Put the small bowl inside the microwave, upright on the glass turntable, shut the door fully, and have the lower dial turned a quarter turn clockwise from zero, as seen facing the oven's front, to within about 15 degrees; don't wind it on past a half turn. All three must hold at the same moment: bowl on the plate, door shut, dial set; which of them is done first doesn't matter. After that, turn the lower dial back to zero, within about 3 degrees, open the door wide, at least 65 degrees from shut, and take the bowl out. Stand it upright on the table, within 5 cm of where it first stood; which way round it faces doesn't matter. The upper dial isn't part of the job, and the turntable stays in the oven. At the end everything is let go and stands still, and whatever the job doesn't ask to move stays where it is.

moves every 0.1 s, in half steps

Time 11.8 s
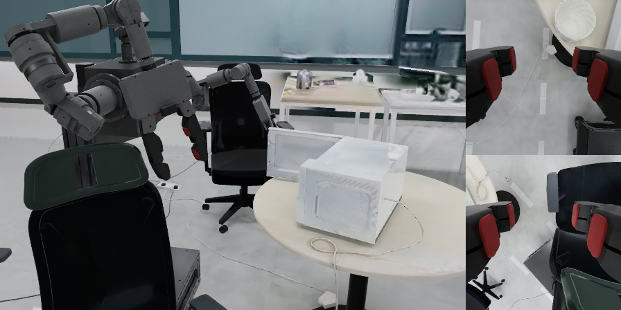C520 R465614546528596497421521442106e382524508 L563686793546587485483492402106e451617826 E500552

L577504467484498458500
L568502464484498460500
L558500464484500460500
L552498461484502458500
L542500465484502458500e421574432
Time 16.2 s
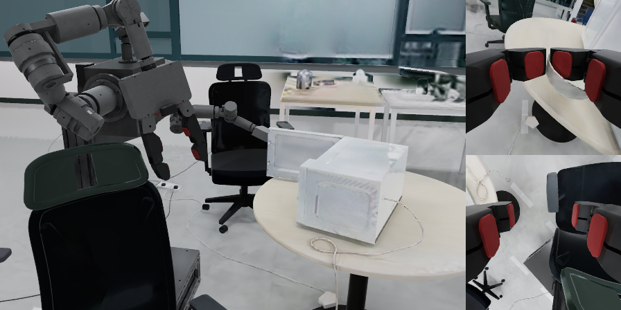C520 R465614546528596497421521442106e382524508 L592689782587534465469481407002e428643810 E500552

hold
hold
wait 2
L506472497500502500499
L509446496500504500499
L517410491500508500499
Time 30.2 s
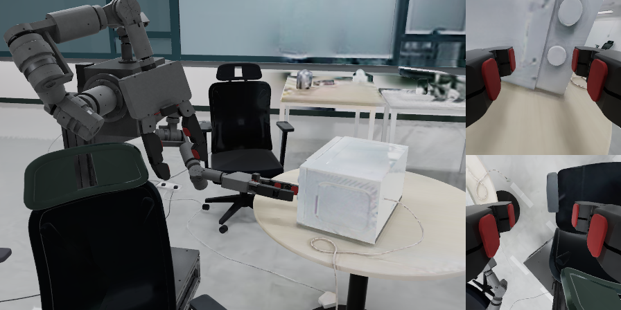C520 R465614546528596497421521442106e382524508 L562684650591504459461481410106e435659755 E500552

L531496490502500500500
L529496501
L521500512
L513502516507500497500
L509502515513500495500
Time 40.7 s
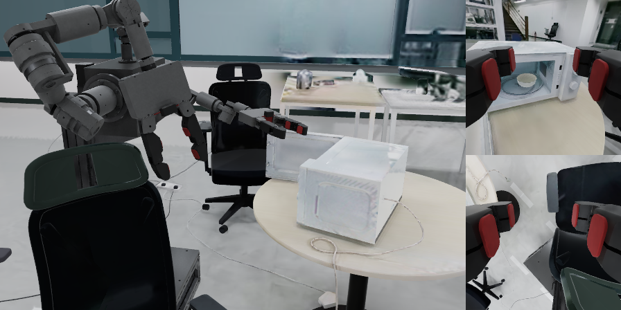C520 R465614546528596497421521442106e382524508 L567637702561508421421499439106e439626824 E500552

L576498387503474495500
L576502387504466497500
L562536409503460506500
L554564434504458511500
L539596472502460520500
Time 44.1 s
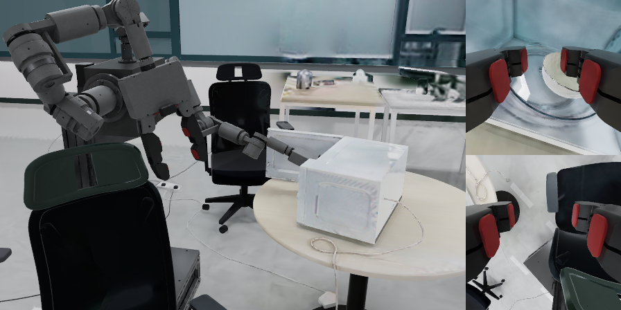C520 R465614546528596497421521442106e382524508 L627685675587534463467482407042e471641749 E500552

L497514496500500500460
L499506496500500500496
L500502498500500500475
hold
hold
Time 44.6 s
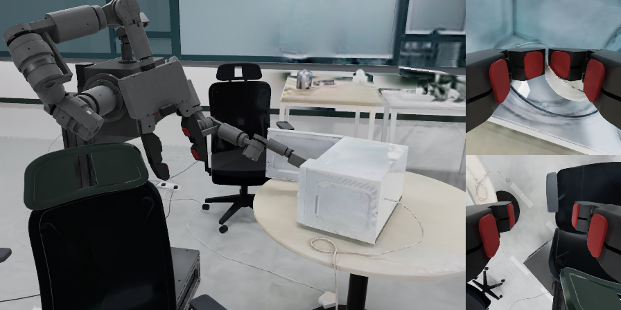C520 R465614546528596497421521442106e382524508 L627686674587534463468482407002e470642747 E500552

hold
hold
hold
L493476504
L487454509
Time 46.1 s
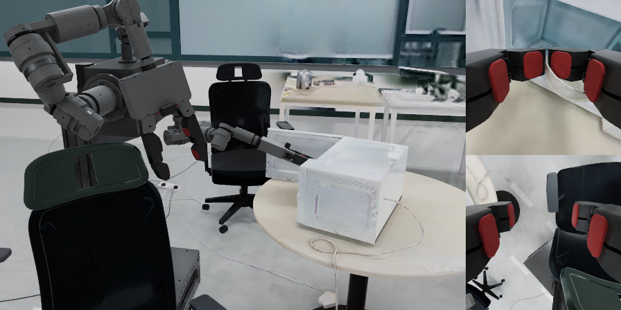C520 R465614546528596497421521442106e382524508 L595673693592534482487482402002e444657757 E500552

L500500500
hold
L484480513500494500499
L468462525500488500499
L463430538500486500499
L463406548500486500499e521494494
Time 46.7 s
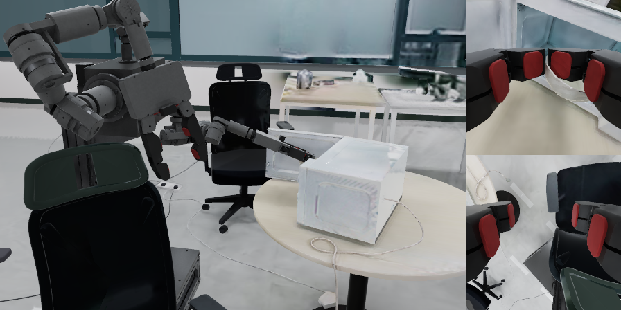C520 R465614546528596497421521442106e382524508 L589663699593535489495482402002e443657753 E500552

L484392552498488500499e557482501
L506386550500492500499
L536390548500494500499
L556398548e603448504
L571412551e604444531
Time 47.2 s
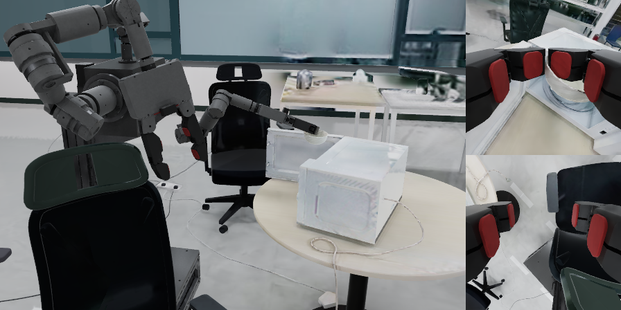C520 R465614546528596497421521442106e382524508 L596636712594534494501482402002e461649754 E500552

L577424552
L574440555500506500499
L568450558498512500499
L558464568498518500499
L551470573500522500499
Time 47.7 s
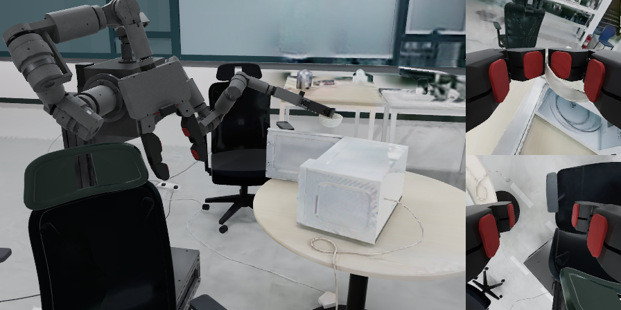C520 R465614546528596497421521442106e382524508 L612623726593534487493482402002e476639768 E500552

L535486583500526500499
L521494586500530498499
L505512589500530500499e454454658
L493522589498528500499e445446645
L480532584498524500499
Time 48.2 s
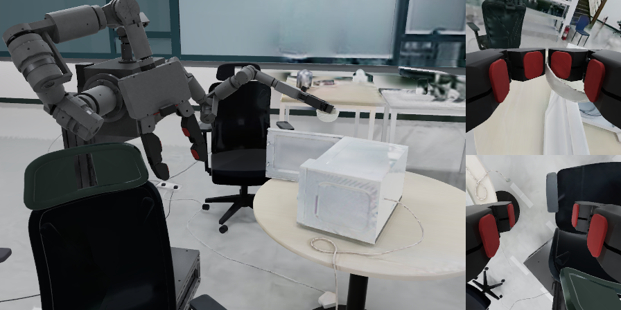C520 R465614546528596497421521442106e382524508 L616625751586534462466483408002e467628807 E500552

L473540579498520500499
L463556572498514500499
L459566571498510500499
L454586564
L451598561498500502499
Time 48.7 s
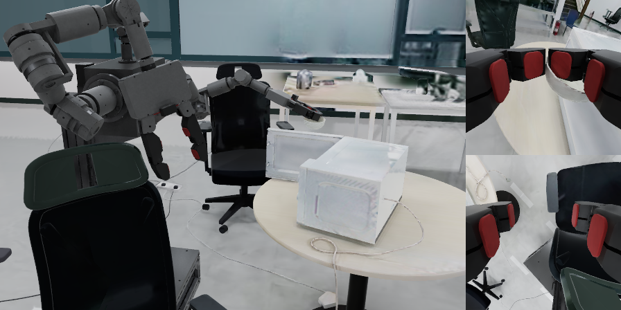C520 R465614546528596497421521442106e382524508 L606642770582534454457483411002e450627819 E500552

L454610548498494502499
L459618539498490502499e436564464
L465622529498488500499e440564453
L470622522500488500499
L477618517500490500499
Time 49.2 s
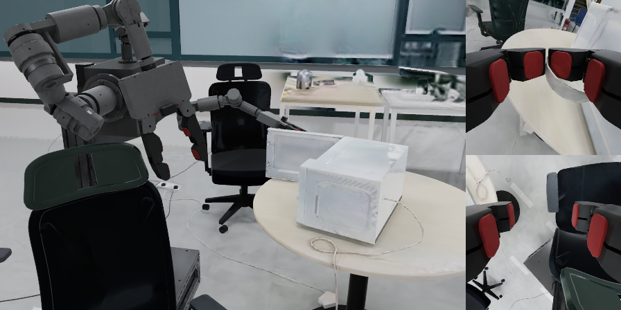C520 R465614546528596497421521442106e382524508 L597672778586534461465483408002e435641810 E500552

L482616512500490500499
L489598506498492500499
L492584502
L498568500
L500556500
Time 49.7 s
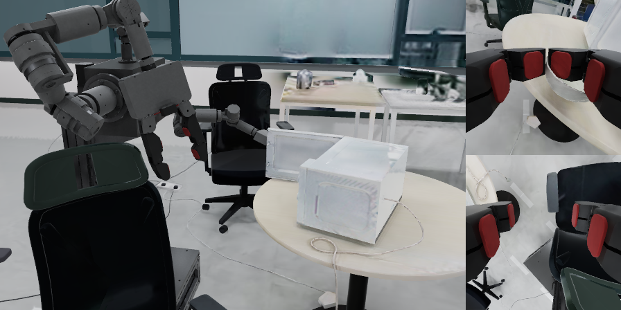C520 R465614546528596497421521442106e382524508 L595696780587534465469483407002e432647802 E500552

L500538500e509512474
L502524498e506510478
L502510498
hold
hold
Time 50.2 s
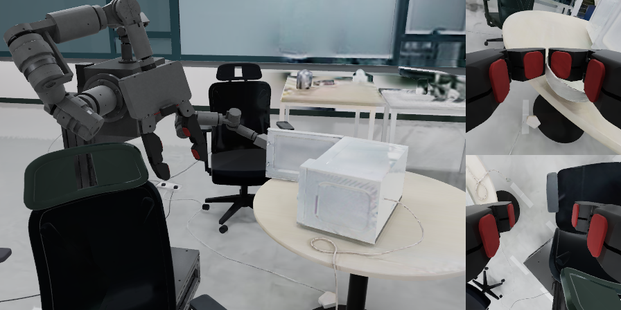C520 R465614546528596497421521442106e382524508 L595701780587534465469482407002e434649799 E500552

hold
L502496498500498500540
L504492497502498502540
L500470502500500502540
L499450506500500500540
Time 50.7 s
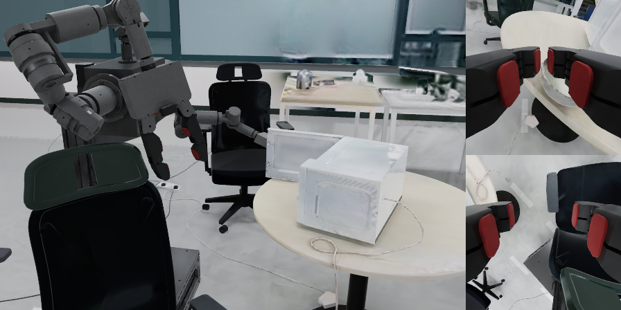C520 R465614546528596497421521442106e382524508 L595698779587534465470481407032e433649800 E500552

L498436509502500500540
L494432509502500500533
L493446507500500500530
L495462505500500500512
L498480502
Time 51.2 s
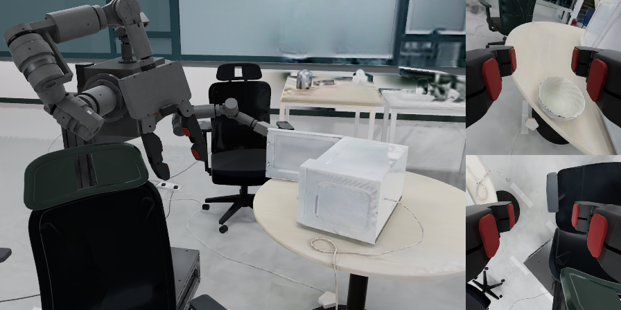C520 R465614546528596497421521442106e382524508 L594683781587534465470481406106e430646805 E500552

L498496502
hold
hold
hold
hold
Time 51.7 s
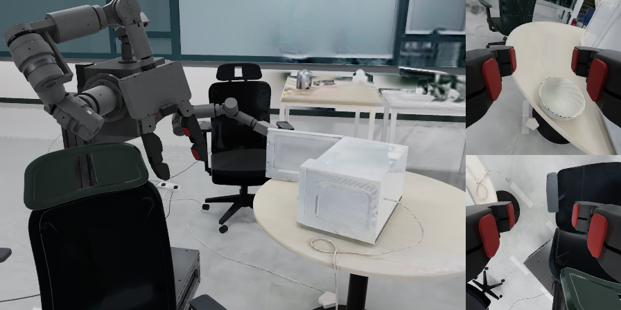C520 R465614546528596497421521442106e382524508 L594683781587534465470482406106e430646805 E500552

hold
hold
hold
hold
hold
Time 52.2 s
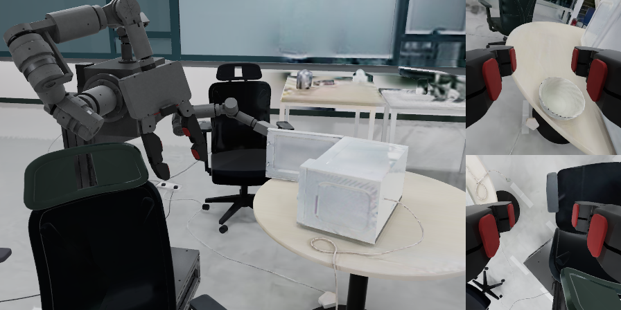C520 R465614546528596497421521442106e382524508 L594683781587534465470482406106e430646805 E500552

hold
hold
hold
hold
hold
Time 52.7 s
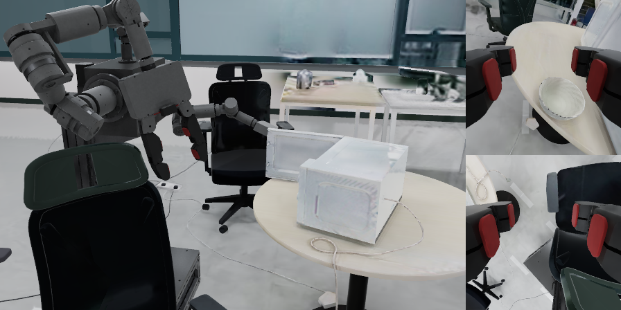C520 R465614546528596497421521442106e382524508 L594683781587534465470482406106e430646805 E500552

done
